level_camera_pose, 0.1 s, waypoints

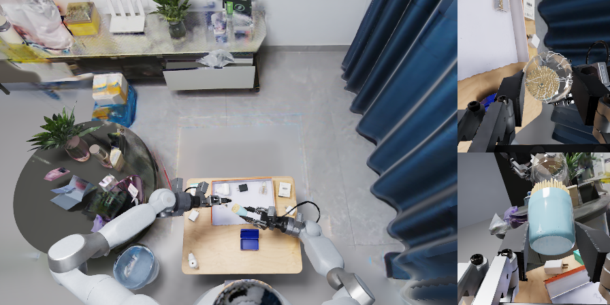R 33 1337 355, -96 -11 26, 22 28 93, 40. L -34 1287 388, 80 57 17, 59 -81 -8, 40. Camera 1535, -2 90 43, 100 2 0
R508834339404489526522528593040 L492822347580557517559419492040

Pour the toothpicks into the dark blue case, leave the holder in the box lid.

R508834339404489526522528594000 L492822347580557517559420492000
